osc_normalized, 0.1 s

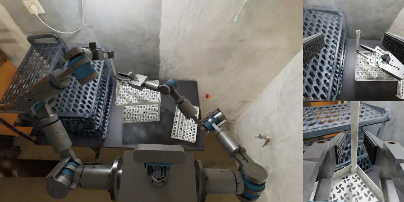R 623 260 415, 48 83 -28, 87 -50 0, 30. L 536 288 676, 70 7 -71, 10 -100 0, 92. Camera -105 6 1318, 52 3 -86, 3 -100 -2

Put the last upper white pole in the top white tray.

[0.012, 0.024, 0.007, 0.000, 0.000, 0.000, 0.33, 0.000, 0.000, 0.000, 0.000, 0.000, 0.000, -1.00]
